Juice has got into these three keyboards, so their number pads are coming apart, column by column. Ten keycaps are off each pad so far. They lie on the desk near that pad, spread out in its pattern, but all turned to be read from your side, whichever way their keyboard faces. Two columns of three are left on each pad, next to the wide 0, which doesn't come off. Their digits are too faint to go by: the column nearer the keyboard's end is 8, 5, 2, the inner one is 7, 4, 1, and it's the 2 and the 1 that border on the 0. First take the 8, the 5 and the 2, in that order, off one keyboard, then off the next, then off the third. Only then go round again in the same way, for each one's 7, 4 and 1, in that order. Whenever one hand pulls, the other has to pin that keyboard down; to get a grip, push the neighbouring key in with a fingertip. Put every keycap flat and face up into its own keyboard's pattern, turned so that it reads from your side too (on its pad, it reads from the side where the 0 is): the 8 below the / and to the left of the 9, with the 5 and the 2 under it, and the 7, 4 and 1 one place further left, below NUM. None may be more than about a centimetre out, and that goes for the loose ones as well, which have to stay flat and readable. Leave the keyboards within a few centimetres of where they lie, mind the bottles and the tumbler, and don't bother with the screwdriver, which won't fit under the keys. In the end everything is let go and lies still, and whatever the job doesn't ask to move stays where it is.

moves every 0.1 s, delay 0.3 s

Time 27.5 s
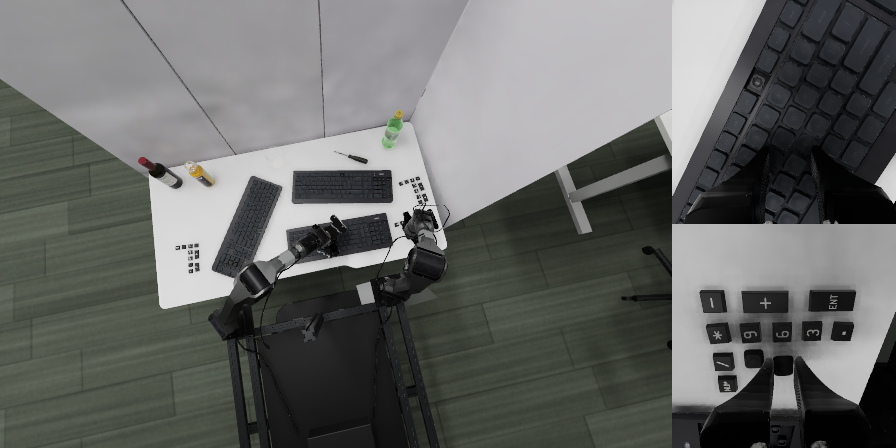C578 R572802306501600497529497404014 L489803298514598511565500424032

R500504500 L497512496498500502500
R500503500 L497512495498500502500
R500502500 L497512496498500502500
R500501500500500500514 L497512496498500502500
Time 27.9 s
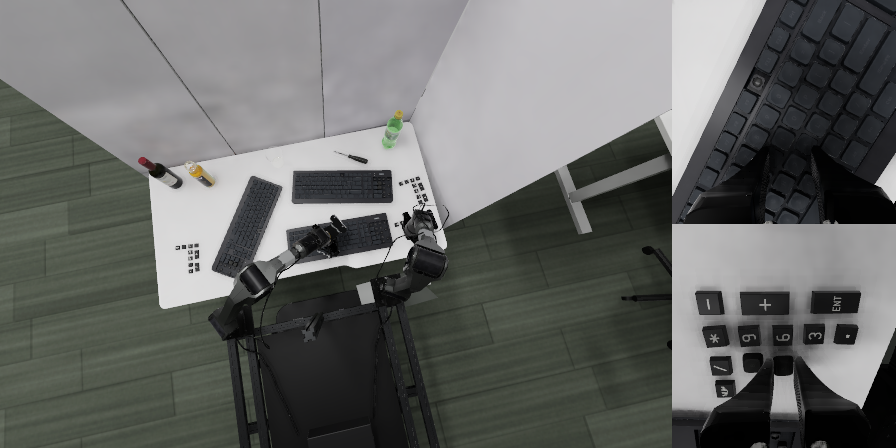C578 R572804306501600497529496404014 L489803298514598511565500424032

L497512496498500502500
R500500500500500500496 L497512495498500502500
R500500500500500500493 L497512496498500502500
L497512496498500502500
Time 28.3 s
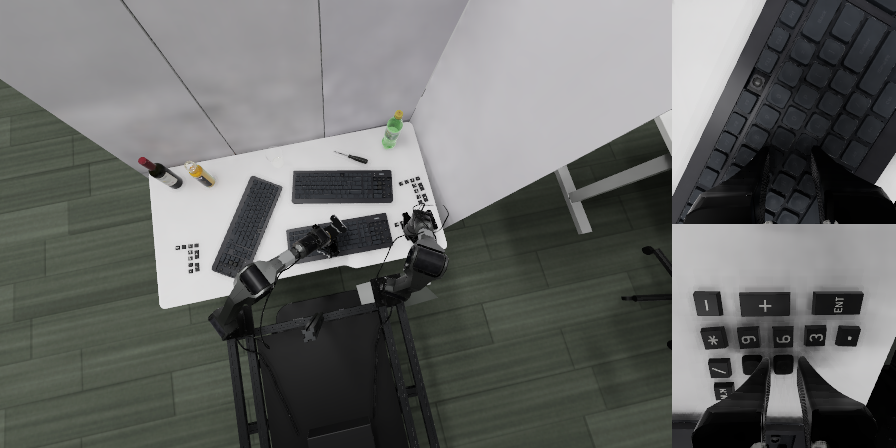C578 R572804306501600497530497405023 L489803298514598511565500424032

L497512496498500502500
L497512496498500502500
L497512496498500502500
R500493500503500499500 L497512496498500502500
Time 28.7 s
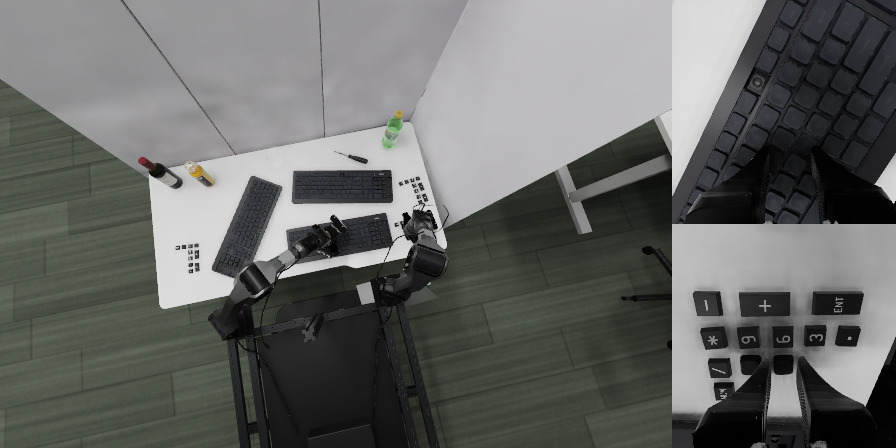C578 R572804306501600497530497405019 L489803298514598511565500424032

R500486500505500498500 L497512496498500502500
R489480500507503498500 L497512496498500502500
R478478500507506499500 L497512496498500502500
R468481498505508500512 L497512495498500502500
R464484497503508502512 L497512496498500502500
R461489495500507503506 L497512496498500502500
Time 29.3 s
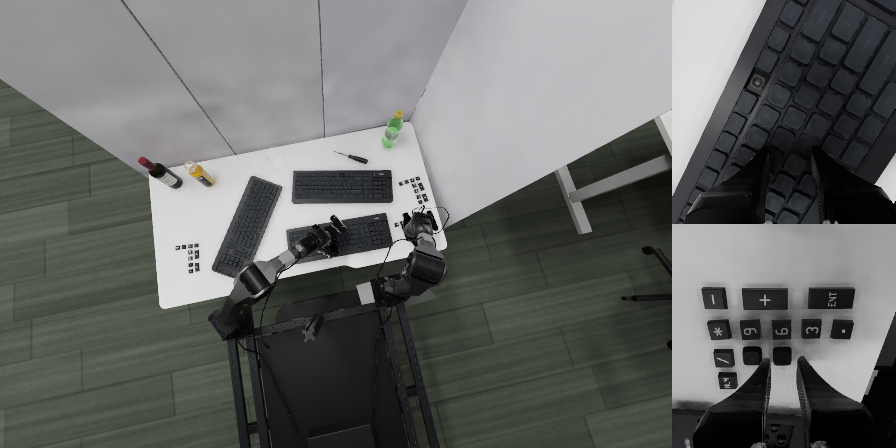C578 R571800306503600502529501404019 L489803298514598511565500424032

R459492494498506503500 L497512495498500502500
R459495494497505503500 L497512496498500502500
R462497493496505503500 L497512496498500502500
R472497494497504502500 L497512496498500502500
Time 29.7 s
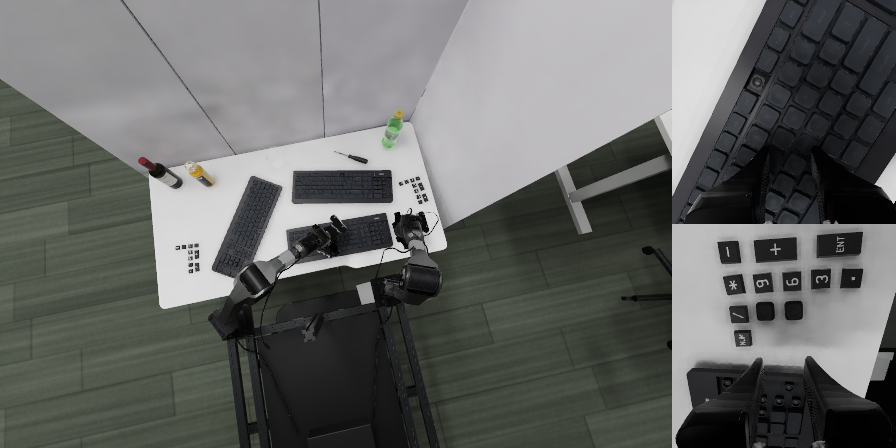C578 R560796306503600505523505403030 L489803298514598511565500424032

R476499495496503502500 L497512496498500502500
R478500496496503501500 L497512496498500502500
R480501497496503501500 L497512496498500502500
R482500499496503501500 L497512495498500502500
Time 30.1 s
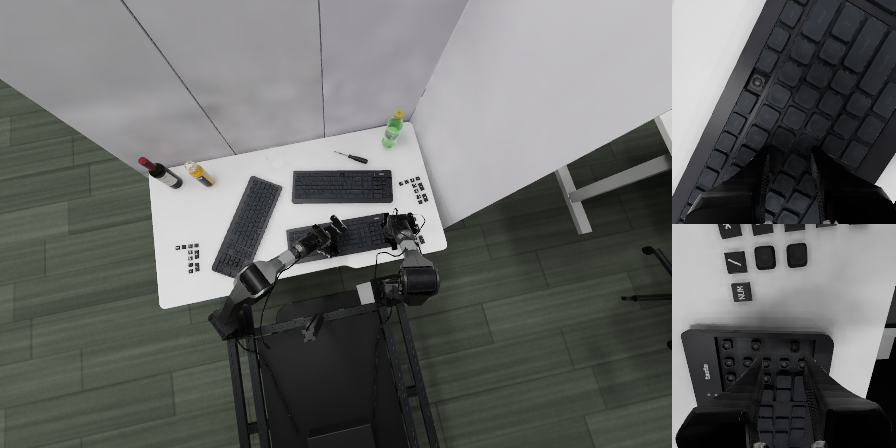C578 R550795304502600503519502402030 L489803298514598511565500424032

R485499500497502501500 L497512496498500502500
R488498501498502501500 L497512496498500502500
R492501501 L497512495498500502500
R494503501 L497512495498500502500
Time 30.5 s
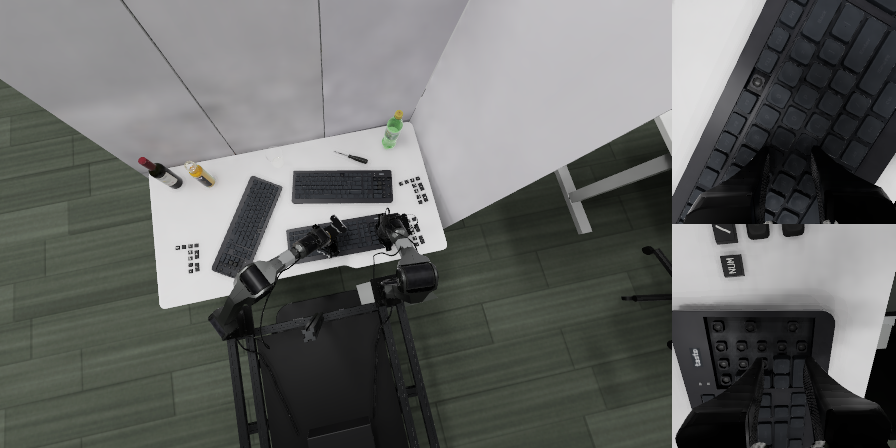C578 R544797303502600498518498402030 L489803298514598511565500424032

R495505501 L497512496498500502500
R495506502 L497512496498500502500
R496504501 L497512495498500502500
R496502500 L497512495498500502500
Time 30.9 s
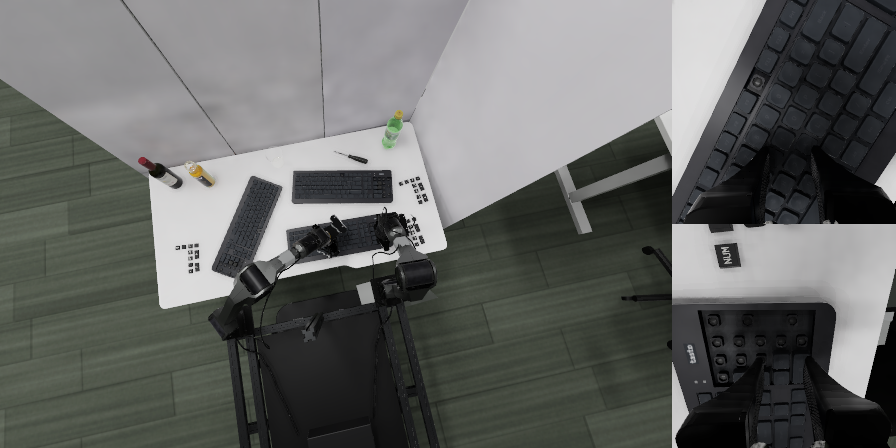C578 R544798303502600496517496402030 L489803298514598511565500424032

R496500499 L497512496498500502500
R496500499 L497512496498500502500
R496500499 L497512496498500502500
R496500499 L497512496498500502500
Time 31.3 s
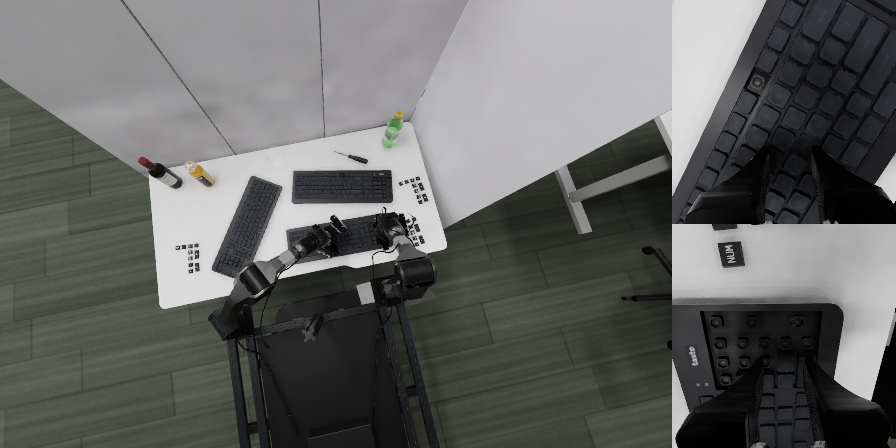C578 R543799304502600498517497402030 L489803298514598511565500424032

R497500499 L497512495498500502500
L497512496498500502500
L497512496498500502500
L497512496498500502500
L497512496498500502500
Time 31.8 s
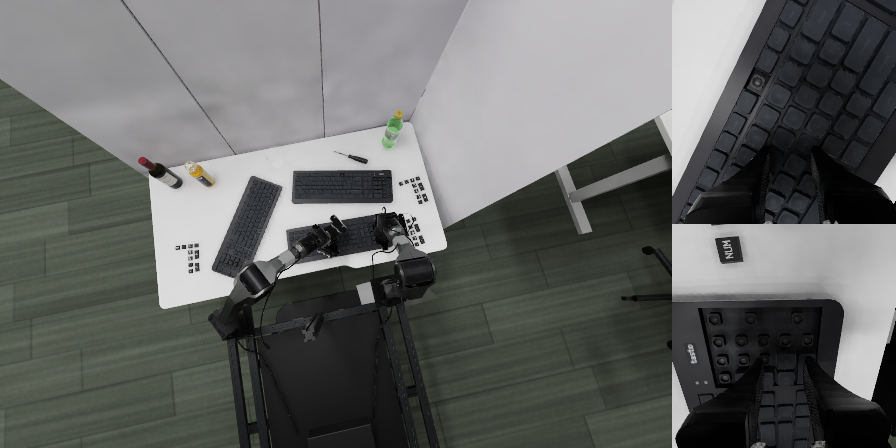C578 R543799304501600497516497401030 L489803298514598511565500424032

L497512495498500502500
L497512496498500502500
R500502500 L497512496498500502500
R500503500 L497512496498500502500
R500505500 L497512496498500502500
R500506500 L497512496498500502500
R500507500 L497512496498500502500
R500507501 L497512496498500502500
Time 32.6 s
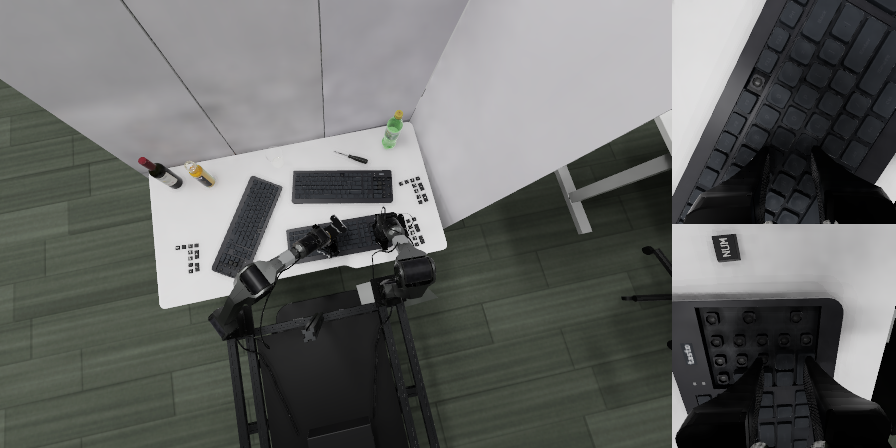C578 R542800303501600496516496401030 L489803298514598511565500424032

R500506500 L497512496498500502500
R500506499 L497512496498500502500
R501505498 L497512496498500502500
R501505498 L497512496498500502500
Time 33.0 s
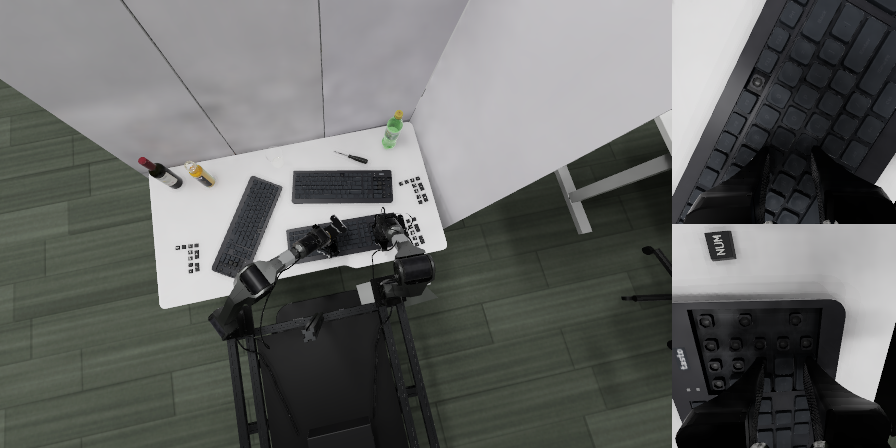C578 R542801303501600496516496401030 L489803298514598511565500424032

R501504498 L497512495498500502500
R501503498 L497512495498500502500
R501503498 L497512496498500502500
R501503497 L497512496498500502500
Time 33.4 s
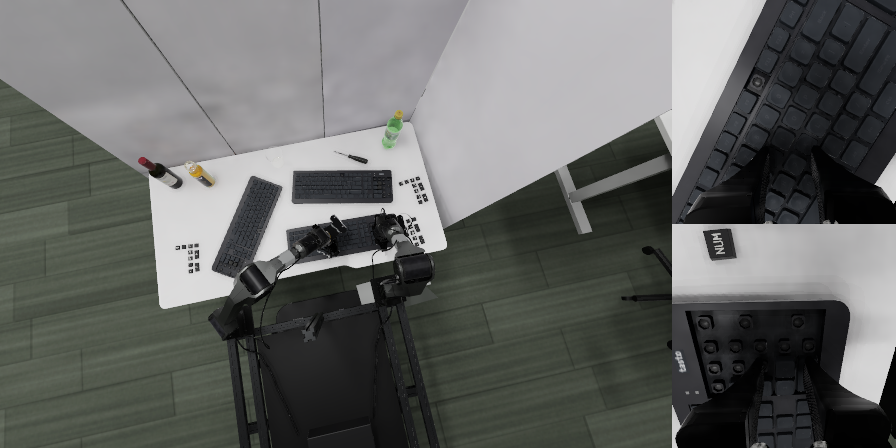C578 R542802303501600497516497401030 L489803298514598511565500424032

R501503497499500500495 L497512496498500502500
R501502497499500500495 L497512495498500502500
R501502497499500500493 L497512496498500502500
R501503497499500500493 L497512496498500502500
R501503497499500500493 L497512496498500502500
R501503498500500500493 L497512496498500502500
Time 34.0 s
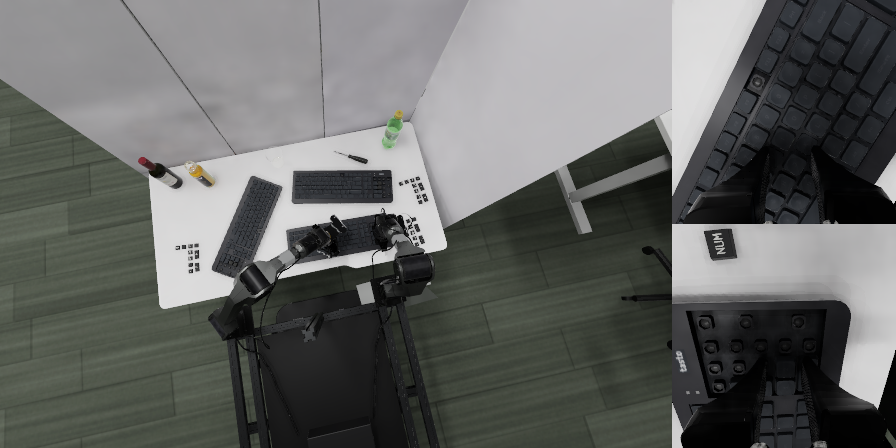C578 R542802303501600497516497401026 L489803298514598511565500424032

R500503499500500500493 L497512496498500502500
R500503499500500500493 L497512496498500502500
R501503498499500500494 L497512496498500502500
R501503498499500500495 L497512495498500502500
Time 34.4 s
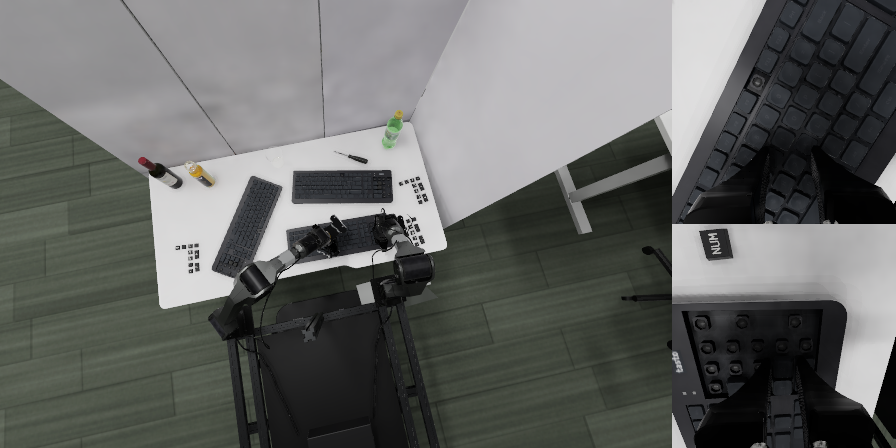C578 R542802303501600497516497401017 L489803298514598511565500424032

R501503498499500500495 L497512495498500502500
R500495499502500500507 L497512496498500502500
R500488500504500501500 L497512496498500502500
R500485499505500501500 L497512496498500502500
R500482501506500501500 L497512496498500502500
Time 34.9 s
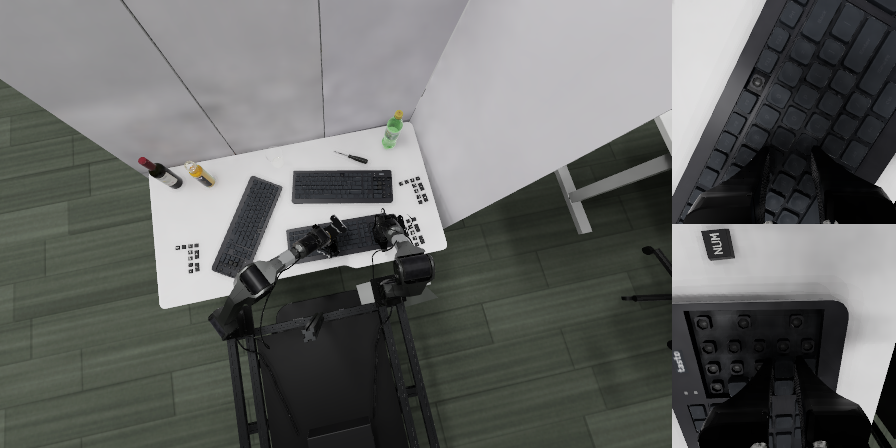C578 R542802303501600497516497401015 L489803298514598511565500424032

R500485501505500501500 L497512496498500502500
R500491500 L497512496498500502500
R500494500 L497512496498500502500
R500495501 L497512495498500502500
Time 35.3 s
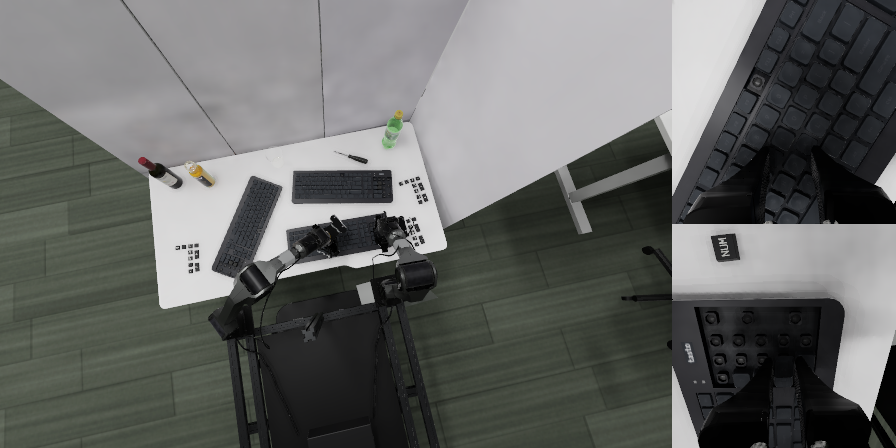C578 R542799303500600503516503401015 L489803298514598511565500424032

R500495502 L497512496498500502500
R500495502 L497512496498500502500
R500496502 L497512496498500502500
R500497502 L497512495498500502500
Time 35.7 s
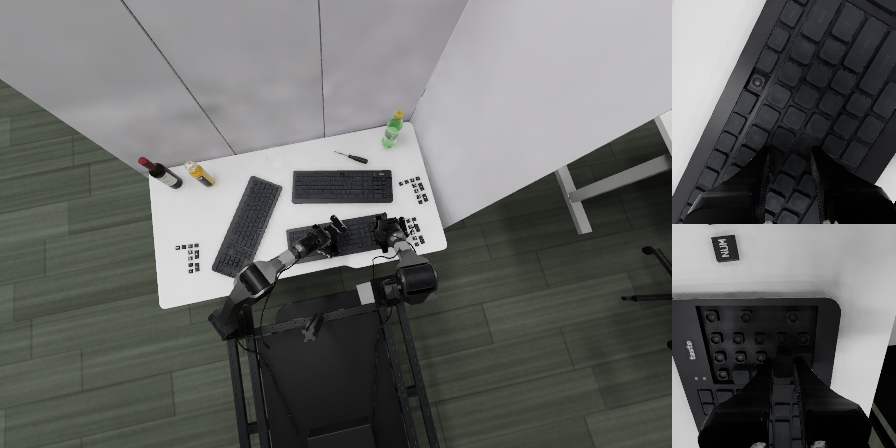C578 R543799302500600504516504401015 L489803298514598511565500424032

R500498502 L497512496498500502500
R500498502 L497512496498500502500
R499498503 L497512496498500502500
R499499503 L497512495498500502500
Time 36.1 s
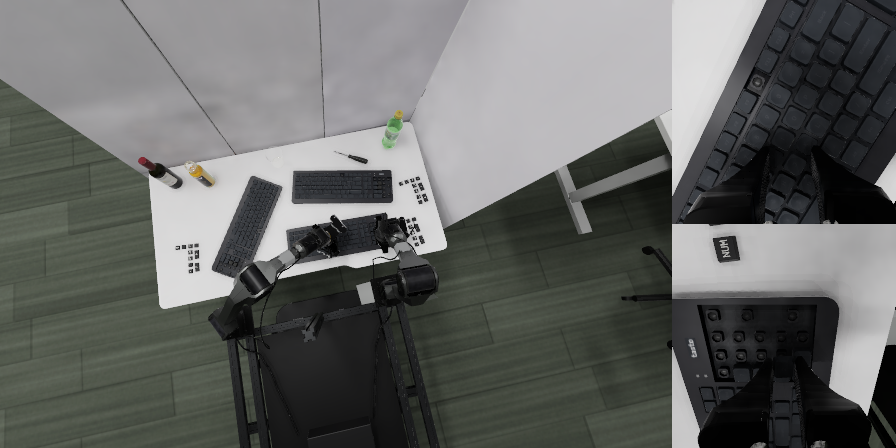C578 R543798302499600504516504401015 L489803298514598511565500424032

R500499502 L497512495498500502500
L497512496498500502500
L497512496498500502500
L497512496498500502500
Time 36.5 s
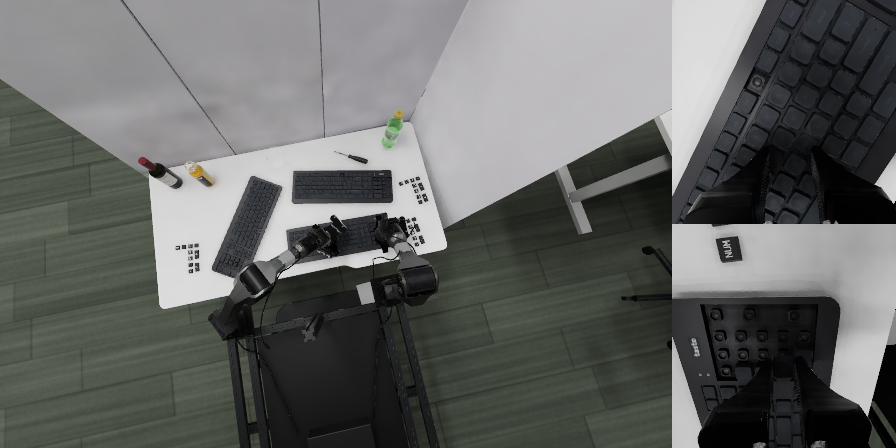C578 R542797303499600504516504401015 L489803298514598511565500424032

R513497499501498499500 L499503497499500501500
R526494498502496498500 L501494499501500499500
R536495496501496497500 L500488498501500498500
R540499493499495497500 L500482498502500497500
R542502491497495497500 L500478498502500497500
R541503490496494497500 L501474499503500496500
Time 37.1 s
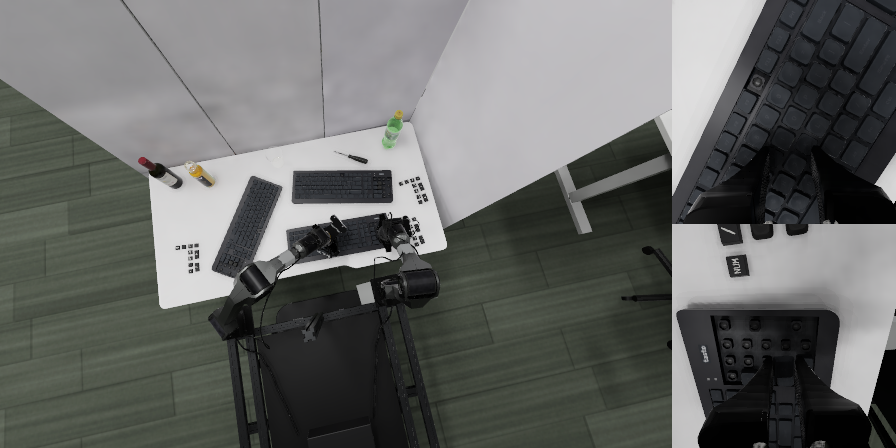C578 R547795304499600507516507402015 L489803298514598511565500424032

R540504491496494497500 L503478500503500496500
R537504493496494498500 L503481500502500497500
R528504495496495498500 L504485501502500497500
R523506496495494499500 L503487501
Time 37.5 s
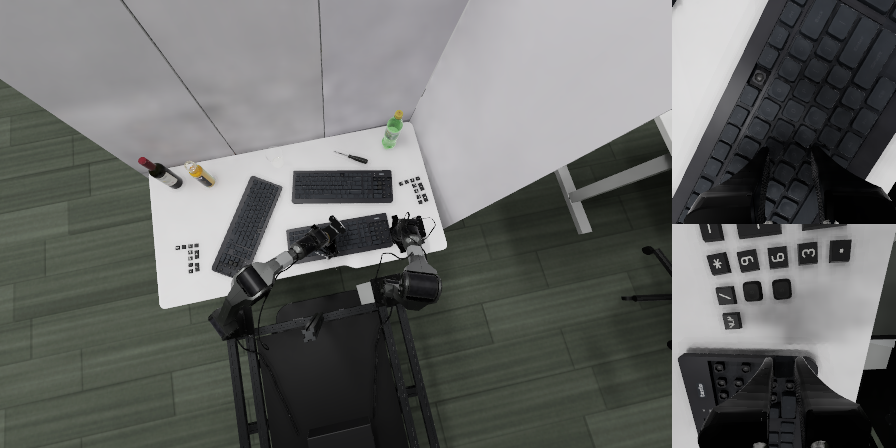C578 R560795302501600506520505402015 L488800297515598512565500424032

R520508496495495500500 L503487501
R519509497495495501500 L503487501
R516508497496496500500 L503489501
R513507497496496500500 L502493501
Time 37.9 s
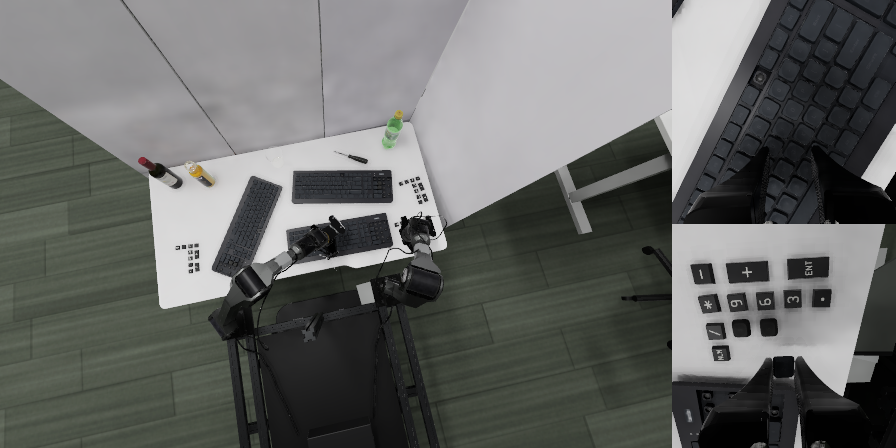C578 R569796301502600502524502403015 L488799297515598512565500424032

R510505497497497500500 L501497500
R506507497497498500500
R504509498
R503511498
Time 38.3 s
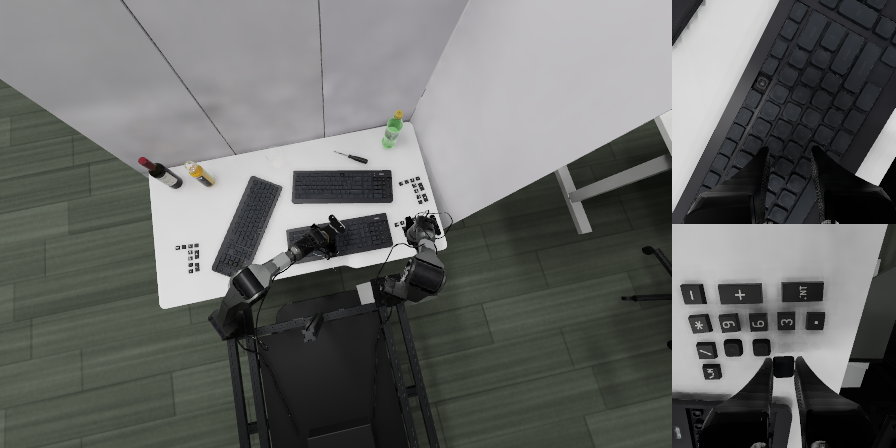C578 R573798301501600499527499404015 L489796298517598514565500424032

R503510499
R503507499
R502506499
R502505498
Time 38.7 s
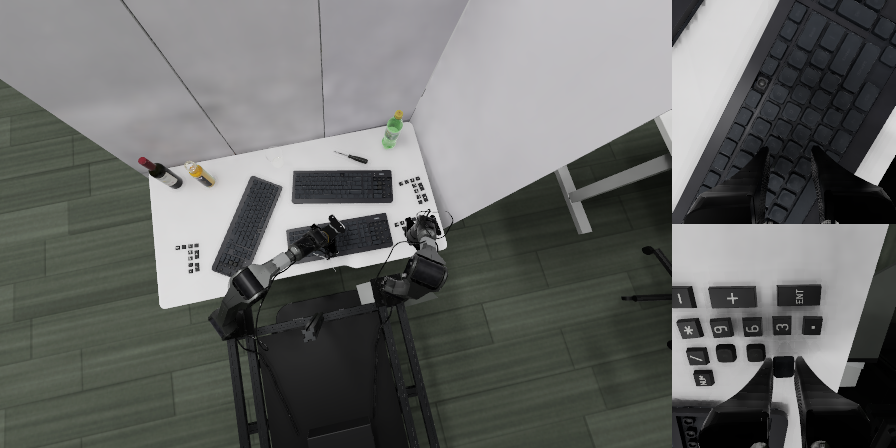C578 R573800300500600496528497404015 L489796298517598514565500424032

R502504497
R502504497
R502504497
R501504497
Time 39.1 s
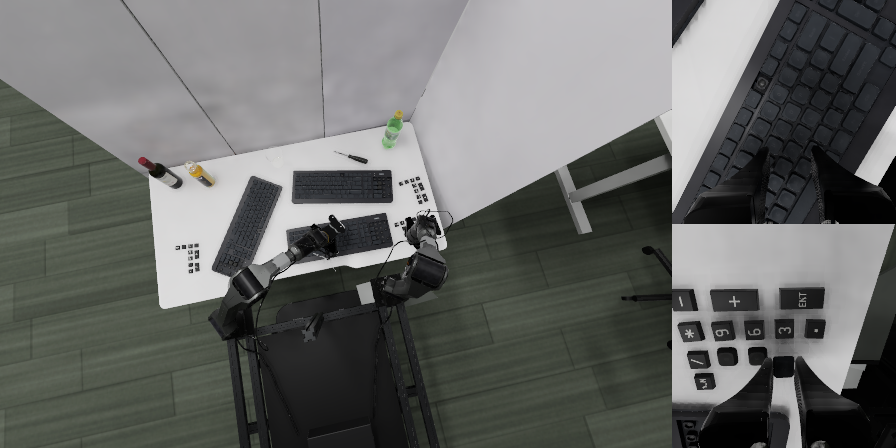C578 R574801301500600497528497404015 L489796298517598514565500424032

R500503498
R500502499
hold
hold
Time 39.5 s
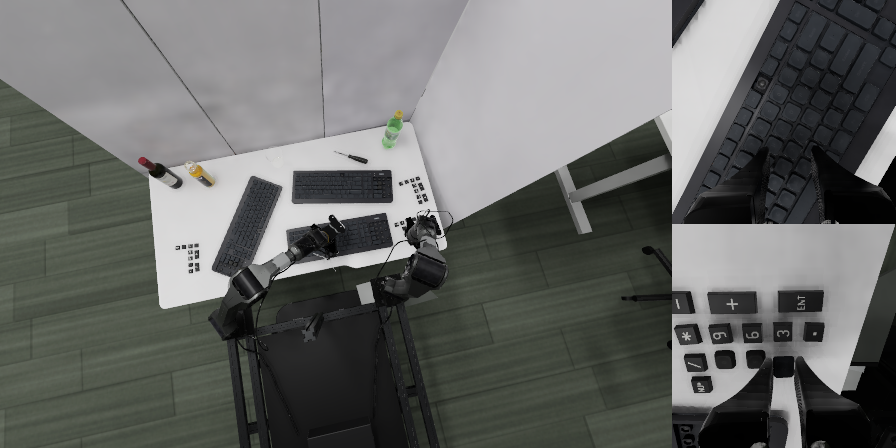C578 R574802300501600496529496404015 L489796298517598514565500424032

hold
R500502499
R500504499
R500505499
R500505500
R500504501
R500504501
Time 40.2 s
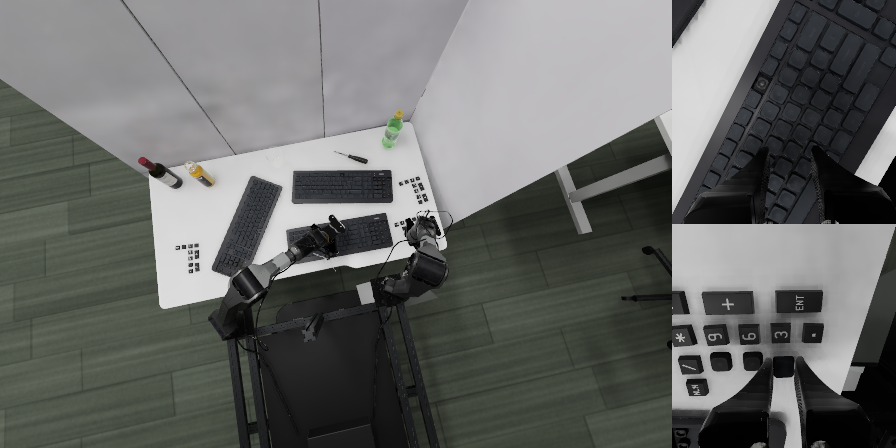C578 R574803300500600496529496404015 L489796298517598514565500424032

R500503500
R500502500
R500501500500500500514 L501494509502499498500
L501489517504497495500
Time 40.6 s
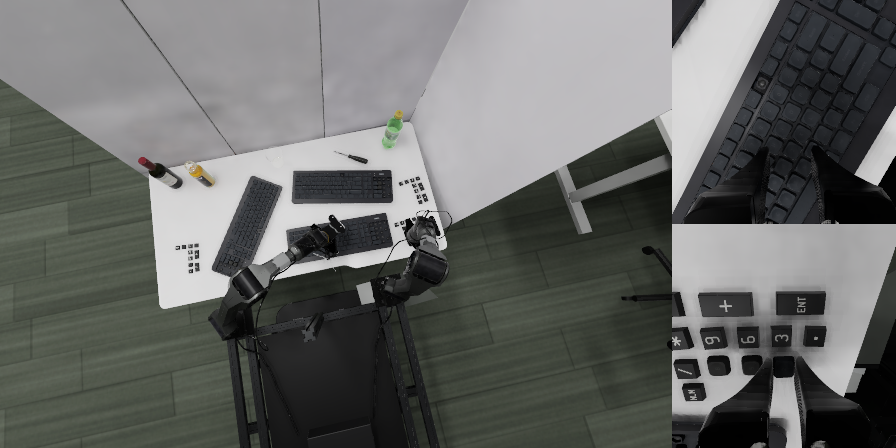C578 R574804300500600496529496404015 L489796298517598514565500424032

R500493500503500498496 L501485525506496493500
R500486500506500497493 L502483530508495492500
R500477501510500495500 L501486534508495492500
R500472502513500494500 L501488535507495492500
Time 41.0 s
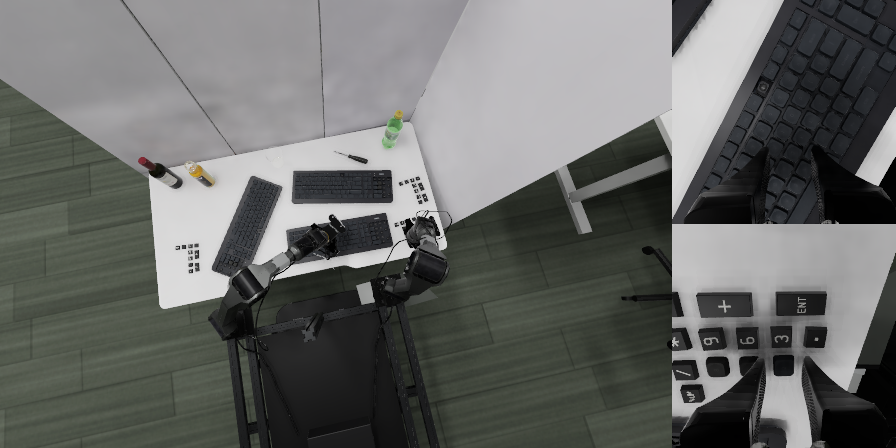C578 R574805300501600496529496405026 L490795299519597516566499424032

R500480502508477494511 L501490535507494493500
R500489502502453494511 L502493535507495494500
R500495502497435493505 L502497535507495494500
R500497502496429492500 L501500535506495494500
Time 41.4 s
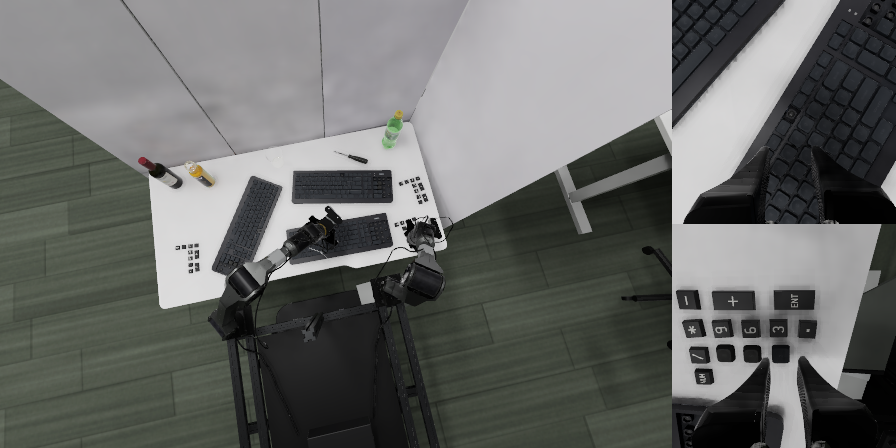C578 R574797299506600507533505406025 L490790310527593526570499429032

R499497502496428492500 L500500535506495494500
R499497503496427493500 L500500535506495494500
R500497504496427493500 L500500536507495495500
R500497504496427492500 L500500536507496495500
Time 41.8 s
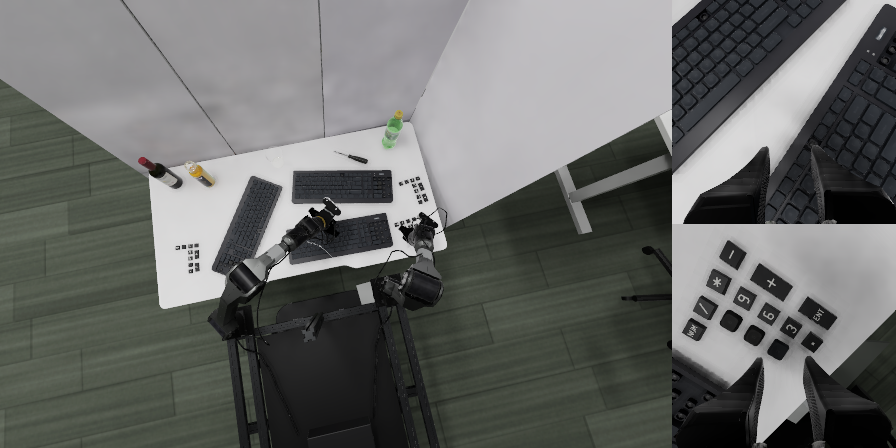C578 R572797298506600507583499444030 L491790318531589532573499431032

R496489513499443493500 L501501535507496495500
R491481522502459495500 L500501535507496495500
R487478532502470497500 L500502535507496495500
R485478537501474499500 L499502536507496495500
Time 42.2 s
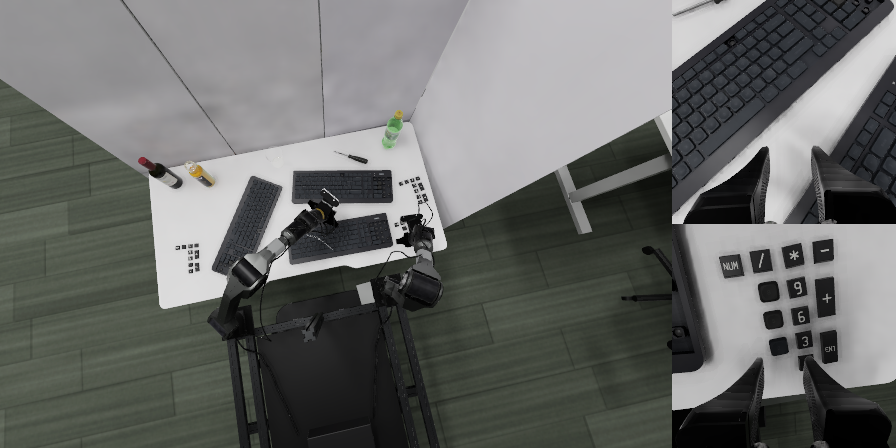C578 R570797295506600507595492530030 L492790329535584540576499435032

R483483537499476500500 L499504536507496495500
R481488537497477501500 L499505535507496495500
R480491537496478501500 L499507532506496496500
R480492538496478501500 L499508530505497497500
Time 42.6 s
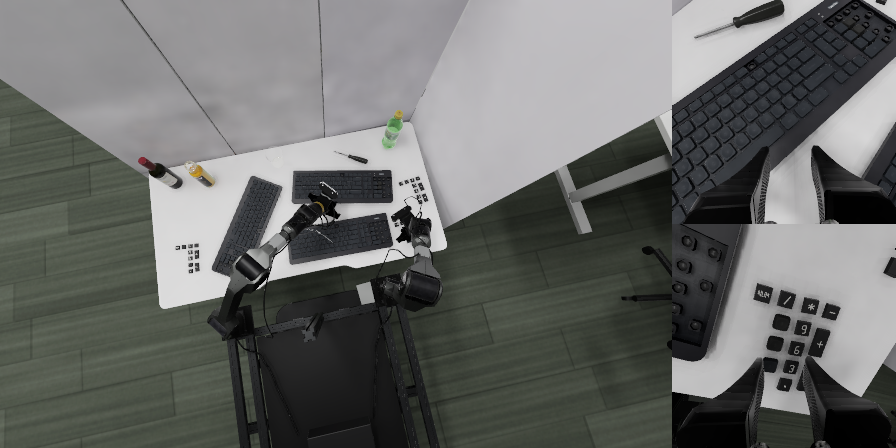C578 R567792304507599511582488556030 L493791338538580546578499438032

R479493537496479502500 L499509527503497498500
R479494537496479502500 L498510524503497498500
R479495537496480502500 L498510521502498499500
R478495537496480501500 L497509518502498499500
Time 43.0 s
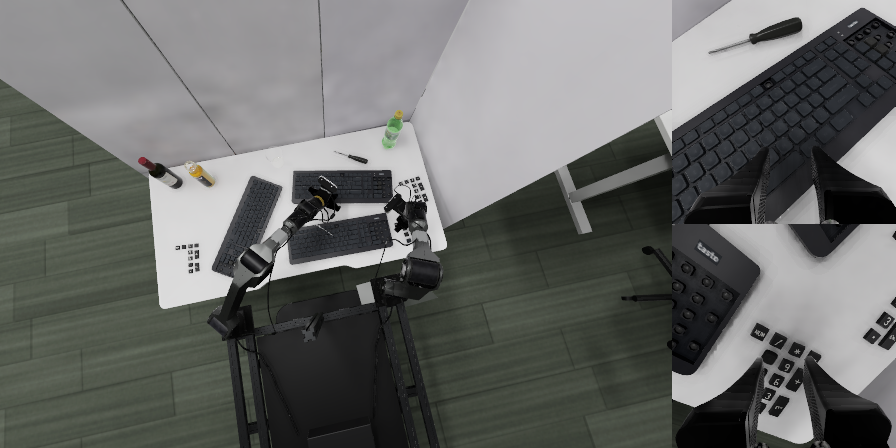C578 R563790315505600508565491575030 L493793347540576552580499440032

R478496537497481501500 L497508517
R478496537497482501500 L497507515
R478496537498482502500 L497510512
R478496536498482502500 L496512507
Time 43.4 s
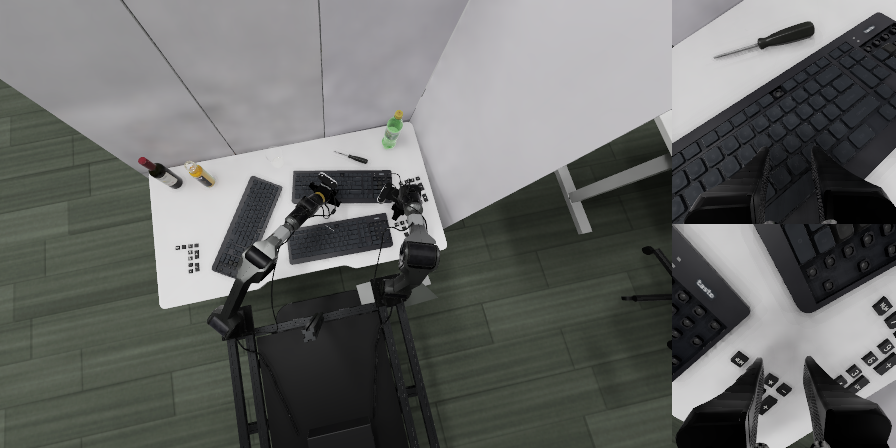C578 R558790326503600504547495588030 L494797352540574554581499441032

R477497536498482502500 L496514504
R477498535498483501500 L497512504499499501500
R478500532498484501500 L496512504
R480502529498486502500 L496511504
